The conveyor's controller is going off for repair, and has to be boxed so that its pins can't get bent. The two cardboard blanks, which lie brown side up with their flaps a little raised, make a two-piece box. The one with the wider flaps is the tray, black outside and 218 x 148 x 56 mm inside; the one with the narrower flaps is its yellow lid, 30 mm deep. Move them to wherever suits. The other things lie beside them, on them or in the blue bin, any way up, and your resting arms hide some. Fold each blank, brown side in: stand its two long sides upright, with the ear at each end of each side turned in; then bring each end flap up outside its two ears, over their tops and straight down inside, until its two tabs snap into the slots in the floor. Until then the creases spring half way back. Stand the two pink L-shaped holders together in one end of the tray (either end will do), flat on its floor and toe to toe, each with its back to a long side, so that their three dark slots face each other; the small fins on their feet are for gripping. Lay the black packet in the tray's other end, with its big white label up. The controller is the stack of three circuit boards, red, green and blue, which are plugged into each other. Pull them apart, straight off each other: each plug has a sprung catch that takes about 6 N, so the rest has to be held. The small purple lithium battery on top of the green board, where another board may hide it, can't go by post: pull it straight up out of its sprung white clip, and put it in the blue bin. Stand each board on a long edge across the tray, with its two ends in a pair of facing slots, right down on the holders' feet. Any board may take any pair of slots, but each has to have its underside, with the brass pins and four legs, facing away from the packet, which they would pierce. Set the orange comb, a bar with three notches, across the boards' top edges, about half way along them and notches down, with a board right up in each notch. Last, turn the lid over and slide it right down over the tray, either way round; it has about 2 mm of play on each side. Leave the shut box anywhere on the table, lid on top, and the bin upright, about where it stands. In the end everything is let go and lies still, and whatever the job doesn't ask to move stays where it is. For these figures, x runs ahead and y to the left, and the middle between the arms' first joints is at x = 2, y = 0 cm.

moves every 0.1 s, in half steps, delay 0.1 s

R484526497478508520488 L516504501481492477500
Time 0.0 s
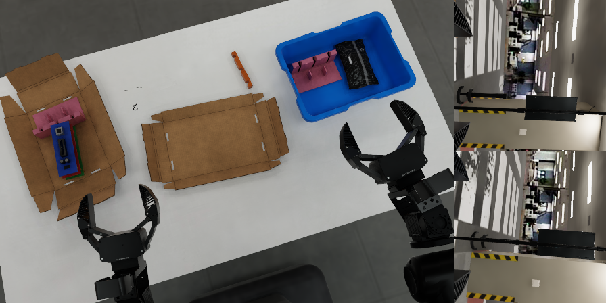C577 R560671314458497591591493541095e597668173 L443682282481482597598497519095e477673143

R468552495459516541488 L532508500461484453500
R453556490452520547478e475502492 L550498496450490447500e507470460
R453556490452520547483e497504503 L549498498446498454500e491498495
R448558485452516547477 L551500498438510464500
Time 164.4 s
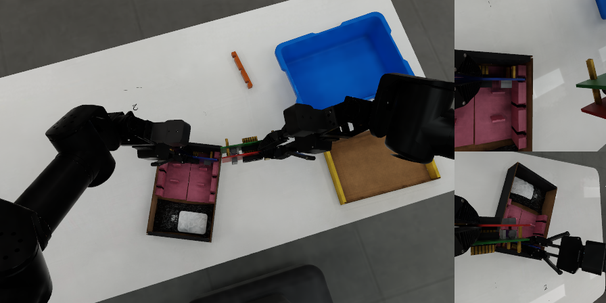C577 R517707299434575489484500599003e627633266 L473742304550586494488501401003e424642238

hold
L498502499499500502514
L497500501499500502508
L500500500500502500505
hold
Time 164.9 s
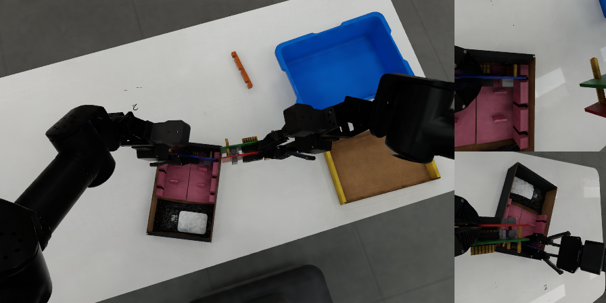C577 R517707299434575489484500599003e627633266 L472742304550587494487500401010e424642238

hold
hold
hold
hold
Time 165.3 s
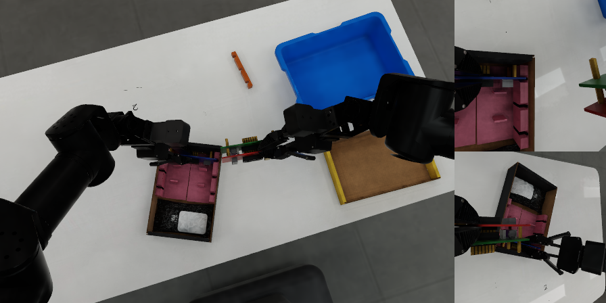C577 R517707299434575489484500599003e627633266 L472742304550587494487500401009e424642238

L497460501
L494420500
L500384506502492501500
L514372503502486501500
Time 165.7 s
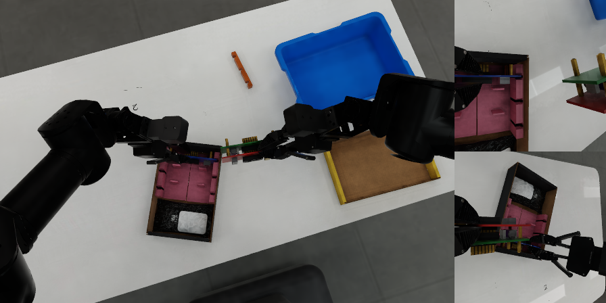C577 R517707299434575489484500599003e627633266 L471730303549587494490499401009e417635236

L534366499503484499500
L540370499503484499500e462448475
L567392495503484499492e482468490
L589410494501482496492
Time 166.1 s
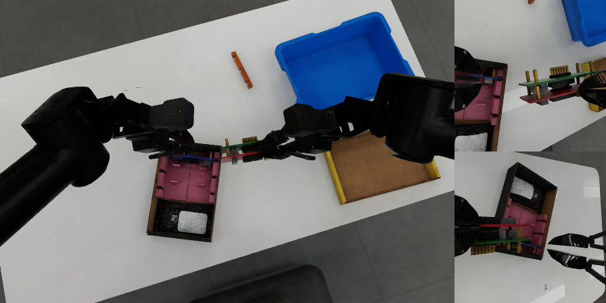C577 R517707299434575489484500599003e627633266 L478709303549587500501499400007e410624233

L603434490501484498504
L605446495501484498506
L597474499501488498513
L584496507500490500511
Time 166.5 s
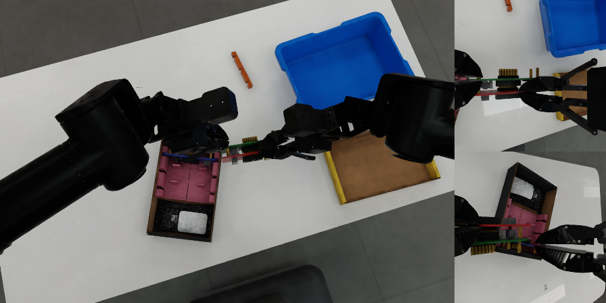C577 R517707299434575489484500599003e627633266 L499696303549587508515500401005e414622238

L546508501498494499508
L517500499e508514503
hold
hold
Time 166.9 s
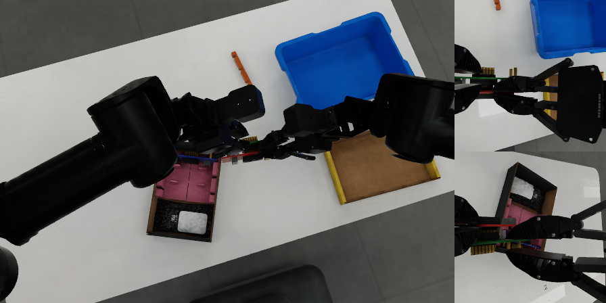C577 R517707299434575489484500599003e627633266 L505697303549587508518499402013e419624241

hold
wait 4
L502516501
L505528504
L506534502
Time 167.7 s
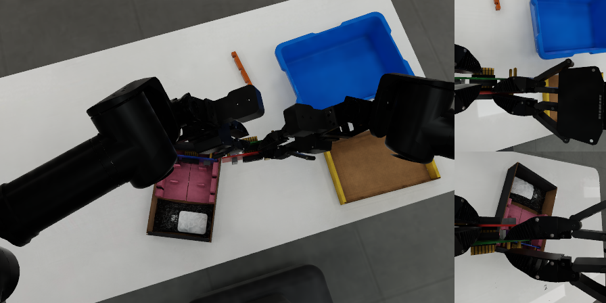C577 R517707299434575489484500599003e627633266 L505699303549587508518499402013e419625241

L506522500
L504518499
L506516502
L506518500
